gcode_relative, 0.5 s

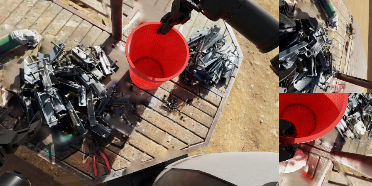R 572 -128 232, 10 36 -93, 91 -41 -6, 11. L 380 443 197, 75 -31 -58, -39 -92 0, 92. Camera 193 156 859, 20 -19 -96, -28 -95 13

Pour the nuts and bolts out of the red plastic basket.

T1 G91 G1 X-0.2 Y0.7 Z-13.8 A0.0 B0.0 C0.0 S0.0
